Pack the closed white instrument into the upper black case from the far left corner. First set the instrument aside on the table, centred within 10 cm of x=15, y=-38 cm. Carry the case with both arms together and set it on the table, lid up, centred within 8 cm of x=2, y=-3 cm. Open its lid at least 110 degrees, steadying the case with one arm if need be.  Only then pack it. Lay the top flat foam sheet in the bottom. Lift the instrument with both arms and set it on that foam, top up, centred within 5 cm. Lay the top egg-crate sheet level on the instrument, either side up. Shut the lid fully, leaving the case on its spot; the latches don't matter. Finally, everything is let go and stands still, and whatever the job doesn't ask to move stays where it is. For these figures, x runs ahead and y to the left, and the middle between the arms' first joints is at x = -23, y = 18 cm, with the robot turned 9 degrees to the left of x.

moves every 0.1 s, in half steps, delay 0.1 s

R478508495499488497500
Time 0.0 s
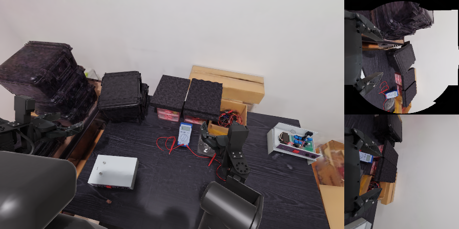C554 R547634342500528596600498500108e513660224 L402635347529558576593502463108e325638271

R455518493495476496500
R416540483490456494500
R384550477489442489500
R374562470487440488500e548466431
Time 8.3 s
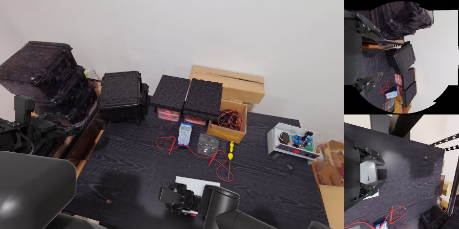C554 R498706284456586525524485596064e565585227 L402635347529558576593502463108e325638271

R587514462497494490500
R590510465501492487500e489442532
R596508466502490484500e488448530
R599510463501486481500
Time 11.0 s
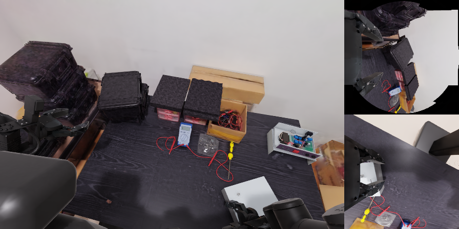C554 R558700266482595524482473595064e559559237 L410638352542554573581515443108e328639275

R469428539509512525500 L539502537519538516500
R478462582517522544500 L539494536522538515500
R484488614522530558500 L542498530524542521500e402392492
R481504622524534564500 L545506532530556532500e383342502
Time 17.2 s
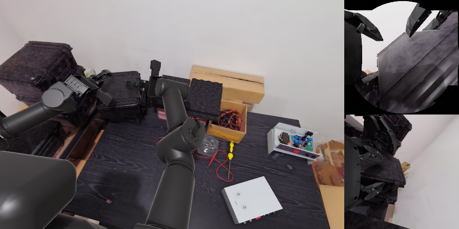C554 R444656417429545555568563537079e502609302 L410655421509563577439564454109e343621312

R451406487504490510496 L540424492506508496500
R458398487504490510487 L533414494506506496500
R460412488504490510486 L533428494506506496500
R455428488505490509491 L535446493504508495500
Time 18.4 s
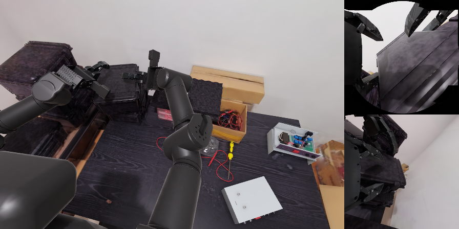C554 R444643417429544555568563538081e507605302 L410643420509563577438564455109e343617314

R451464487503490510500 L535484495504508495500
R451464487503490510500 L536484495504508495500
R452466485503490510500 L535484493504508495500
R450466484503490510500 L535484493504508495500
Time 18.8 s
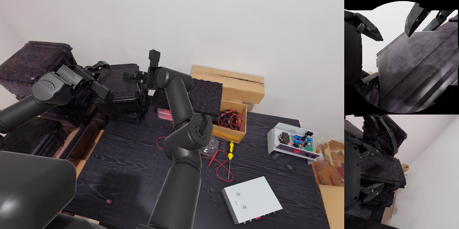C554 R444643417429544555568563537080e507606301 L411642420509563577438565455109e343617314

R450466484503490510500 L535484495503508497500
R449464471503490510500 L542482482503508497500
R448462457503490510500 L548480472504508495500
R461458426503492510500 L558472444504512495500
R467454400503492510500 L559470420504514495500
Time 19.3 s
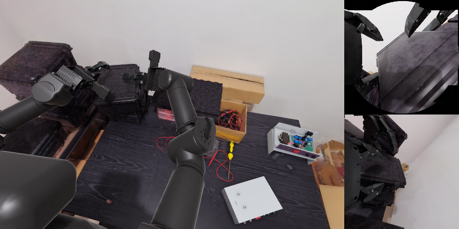C554 R445642412431545557570562536080e514612297 L412641416509563577438564455109e341617313

R479452372504494512500 L565464399504516495500
R486454360504496512500 L569464388502518494500
R498462357504498510500 L580470388502522494500
R505468360505502509500 L585474392502524494500
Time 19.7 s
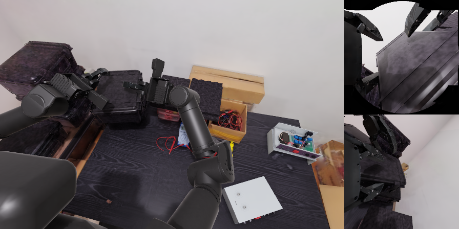C554 R452638391435544562572562532080e529627281 L419637397515563576436564459109e338618310

R517478364505508509500 L595484399502528496500
R524486367504510510500 L602490403500532496500
R537496372503516510500 L616498411500538494500
R546504376503520508500 L624504412500540494500
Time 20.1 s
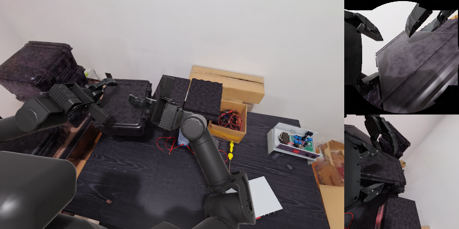C554 R465638369445542572575562522080e540637256 L434637381527564571430564469109e340620310

R553510381504524506500 L632510414498542495500
R557514383505526504500 L637512413498544495500
R556514385502526505500e498506331 L639510414500544494500
R554516384502526505500e479498329 L636510415500544494500
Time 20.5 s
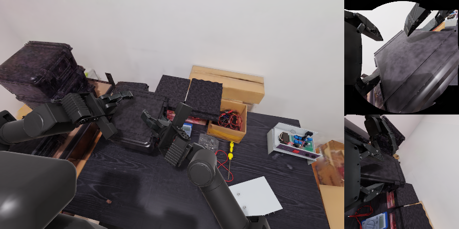C554 R483642349464540585579561505080e544639225 L455642367544566561424563486109e347624312

R547518390501524507500 L628514410498540495500
R539522393499518508500 L616516407498536495500
R530528400499512508500 L603522402498530495500
R524530404501510509500e419460355 L593524400498526495500
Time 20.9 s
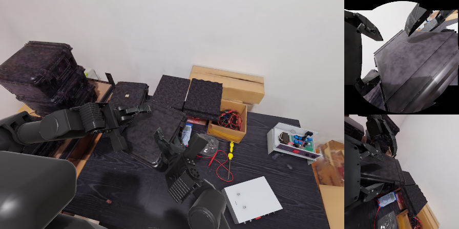C554 R498648330480539590578562490080e536635194 L474648354555567550422563501109e356628314

R516534407499506508500e409450368 L580534394498520495500
R509536409499500508500 L570538392498514495500
R510536413501498507500 L563542388495512496500e547536487
R511536416501500507500 L561542387495514496500e547536485
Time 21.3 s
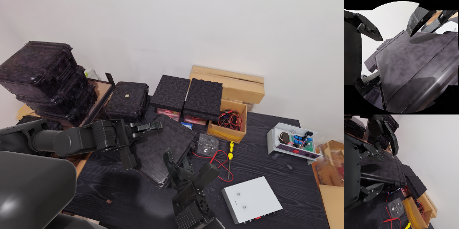C554 R506658313485540590576563485080e520624171 L484658339557568547422563504109e364634313

R509536419501500509500 L561540389496514494500
R511536420501500509500 L561540389496512494500
R512536423501500507500 L559540388495512496500
R512536423504500506500 L559540388495512496500
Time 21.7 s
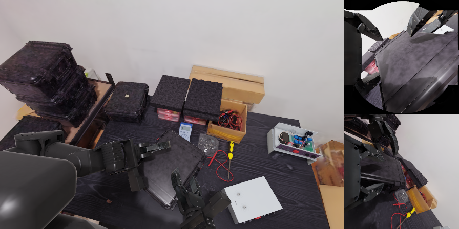C554 R513668296487541590574564481080e507611159 L492668322559568544422562507109e372641308

R504538443504500506500 L549542406496512494500
R496542462503500508500e504476495 L541544422496510494500
R485532489506498507500e529494503 L529536451498506495500
R475528503505494504500 L523526466498506495500
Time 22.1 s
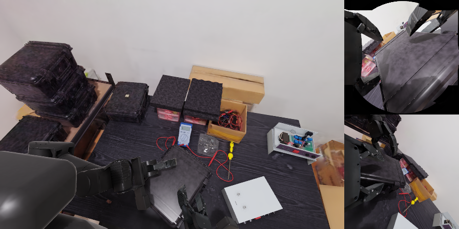C554 R518678285490542590574564478080e502605157 L497679312560569541422562509109e377647303

R471516512504492506500 L519514475499506493500
R474502517507494505500 L520504478499506493500
R476498516509494506500 L515504478499504493500
R478502512507494505500e521508506 L515504478499504493500
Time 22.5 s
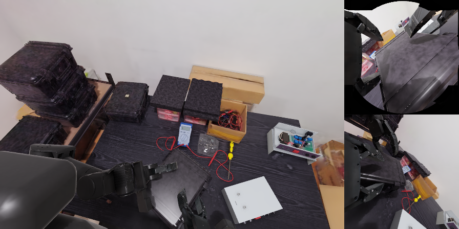C554 R517684284490543590573564478080e505607158 L498684312560569541422562509109e376648301

R481502510505496504500e526504506 L511508479500504496500
R482504508503496503500 L509508482
R481500505505496504500 L509500482497504497500
R483492510505496504500 L511492483
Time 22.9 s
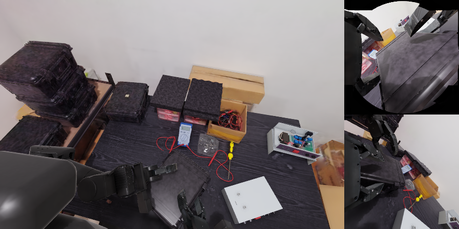C554 R517687284490542590573564478079e507608158 L497687312560569541423563509109e376649301

R483492510503496503500 L511492483
R481492510503496503500 L512492481
R482492508503494503500 L512492481
R482492508503494503500 L512492481
R482492508503496503500 L512492481
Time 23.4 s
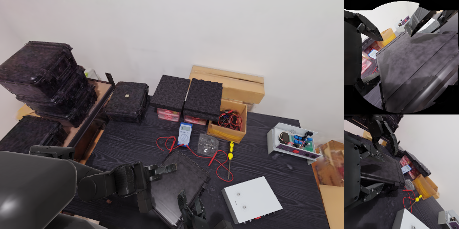C554 R517687284489542590573565479079e507608158 L497687312560569541423563508109e376649301

R482492508503496503500 L510492480
R482492508503496503500 L510492480
R485492505503496503500 L508494486
R490494504 L505496489501502498500
R499498497 L496500498502500501500
R508502490502498501500 L488504508503496503500
R517508485 L481508516503494503500
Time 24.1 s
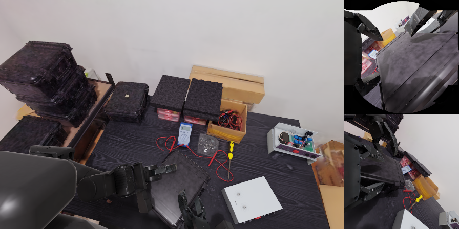C554 R517686284488540591573566481076e507607158 L497687312559569542422562509109e375649301

R523512481498502499500e511490500 L478510521505492504500
R524490473e509464493 L468484521506490507500
R519464464496500498514 L458458518507488509500
R518460466509486489500 L440450482491506507494
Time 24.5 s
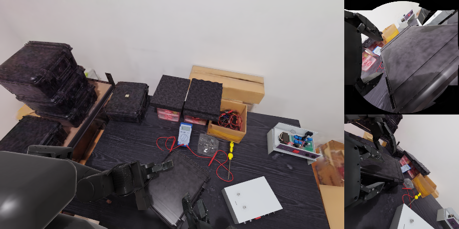C554 R521685280489541590573565479076e508605158 L491686316553570548419558506109e372648301

R522468472521472480496 L422458449474522505494
R534498479528460473490 L403466430464530505485
R538514492536452465490 L400470418456534502487
R544524503537448461493 L398468417449530503477
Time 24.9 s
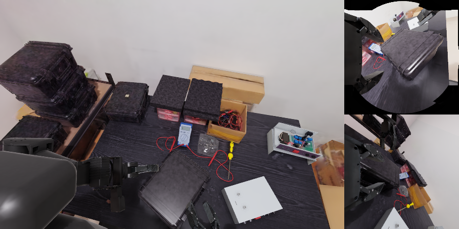C554 R526680275469526591585551515075e513606161 L472679301556581516417556507097e353637305

R546524508537448461500 L396466421448524507482
R560524518530446458487 L402460423448516511474
R567528527523446455488 L400462422445510519481
R571522533513450453482e580558591 L403458421446502527482
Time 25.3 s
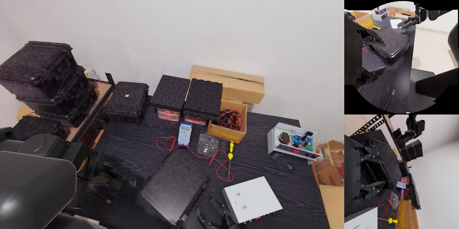C554 R535685276440521577580519557065e525622173 L451673282548583473413549496069e335624303

R569518532505456457487e575534587 L401456425447496535489
R554506526502470468491 L408456428456494540494
R536502519502480479500 L415460437462490545500
R515504506499490491500 L443468455476492533500
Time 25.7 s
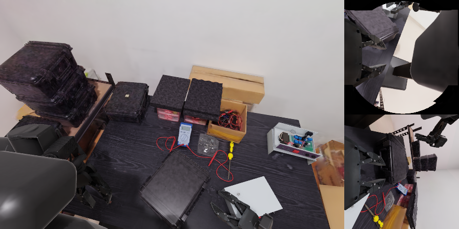C554 R544688280430535562566500575052e537628185 L431664267526580446404517479059e329619301

R507502505 L463480474486496523500
L484492487494498510500
L498498495
L501500498
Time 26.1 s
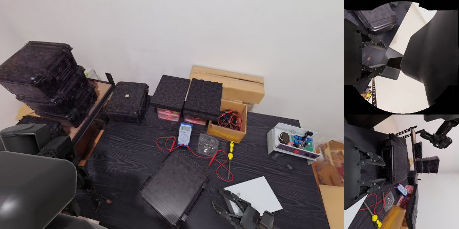C554 R545688281429536561565499576052e538628187 L427662264520579442403507476059e328617301

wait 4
R493504506
R488506513
R475510529500496500500
R466514540
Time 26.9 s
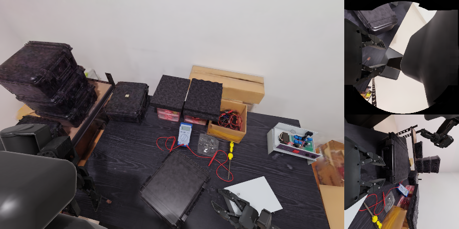C554 R543690283429536560565500576052e539629188 L427662264520579442403507476059e328617301

R461514542502496501494
R461514536502496501494
R470510525500498500488
R481504516499500502491
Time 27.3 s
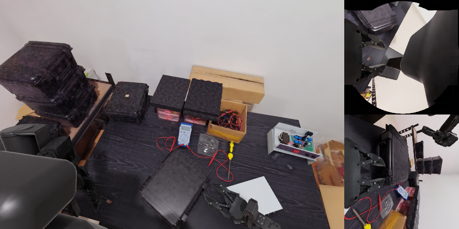C554 R537693290428537559563500578045e539631191 L427662264520579442403507476059e328617301

R491500507501500503488
R496500505502500501488
R497498501502500501488
R500498500500500500488
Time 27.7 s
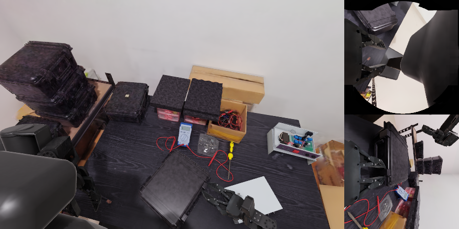C554 R535693291427536558563501578031e539632191 L427662264520579442403507476059e328617301

R499498502500502500488
R501498503500502500488
R502498501500500500488
R502498501502500501494
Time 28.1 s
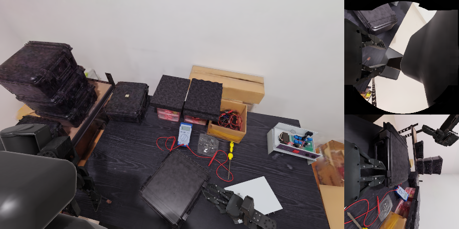C554 R535693291427536559563501578024e539632191 L427662264520579442403507476059e328617301

R500500500500500500494
R500500500500500500494
R499498502500500500504
R500486500502500501500
R500474500503500503500
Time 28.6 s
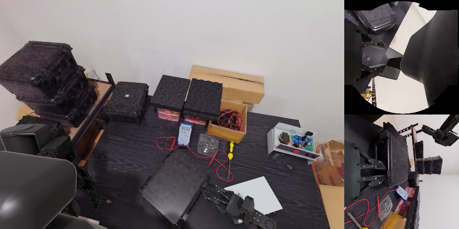C554 R535693291428536559563501578024e539631190 L427662264520579442403507476059e328617301

R500442500508500507500
R497418501511500511500
R489394506512500513500
R480382511512498513500
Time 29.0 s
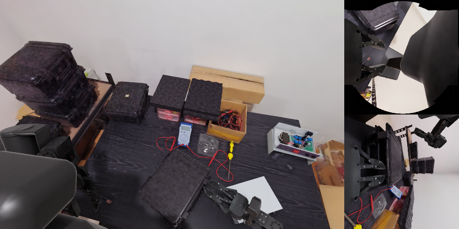C554 R535680291426528561564501577024e539629188 L427662264520579442403507476059e328617301

R465380522512498513500e489484474
R455386531512498513500e485494479
R442392541514500514500
R434400546513498512500
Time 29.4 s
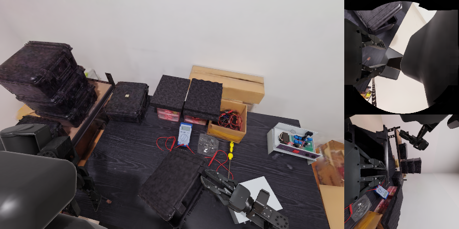C554 R527655298424514563564501577024e538625183 L427662264520579442403507476059e328617301

R422412553511498511500
R416422558509498510500
R406436565508496507500
R400446569506496507500
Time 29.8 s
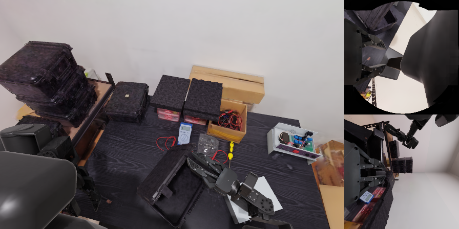C554 R512639311424504564565500576025e539626186 L427662264520579442403507476059e328617301

R395462572503496503500e517534552
R392476575503496503500e517542565
R391490576500496500500
R391504576497496497500
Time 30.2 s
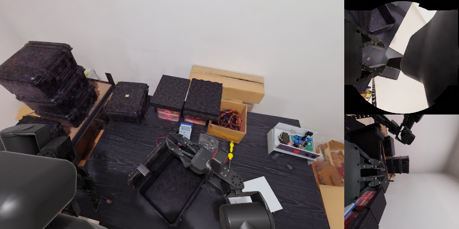C554 R492633327424501565565501576024e543631198 L427662264520579442403507476059e328617301

R394524574495496491500
R396536570493496491500
R409546558492496493500e482552586
R424548549494496493500e469552571
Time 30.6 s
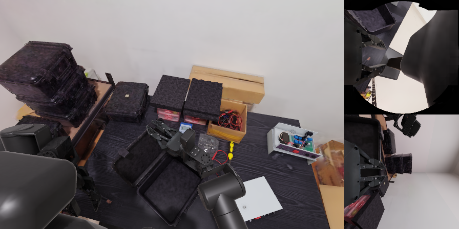C554 R474638341424508564564499577024e545637214 L427662264520579442403507476059e328617301

R444546537493498495500
R456544528493498495500
R472536517493498495500
R481530510494498498500
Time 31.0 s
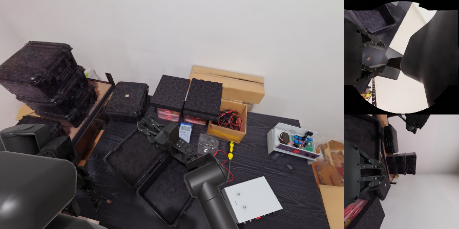C554 R465644348424511563564499577024e541644223 L427662264520579442403507476059e328617301

R490520503
R496516498
R499514497
R499514497
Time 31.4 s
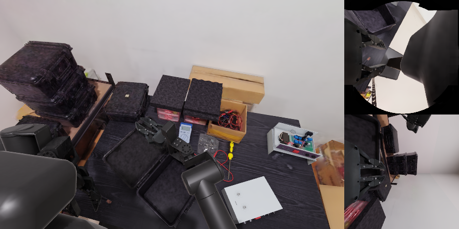C554 R464645348423511563564500577024e541645225 L427662264520579442403507476059e328617301

R501514498
R501514498
R499514497
R499514497
R501514498496500498490
R499514497
R499514497
R499514497
R499514497
R499514497498498499514
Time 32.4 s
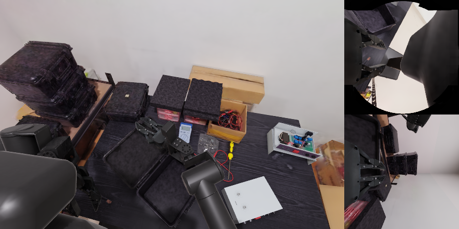C554 R464645348423512563564500577024e540645225 L427662264520579442403507476059e328617301

R499514497498498499508
R501512498496500498505
hold
hold
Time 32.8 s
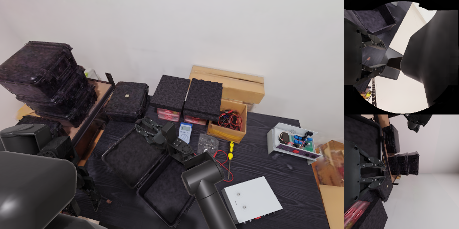C554 R464647348423513563563501577031e541645225 L427662264520579442403507476059e328617301

hold
R509494493503500499517
R519490484500500500517
R538482470494502504519
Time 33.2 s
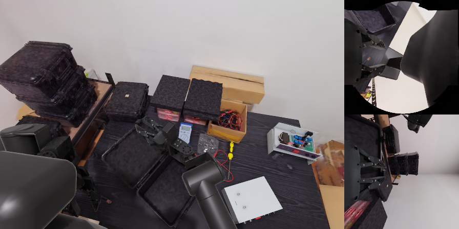C554 R466646347423513563563501577043e542643222 L427662264520579442403507476059e328617301

R553478459489504506511
R553490472467516523506
R544504488446526538500
R535508504440528542500
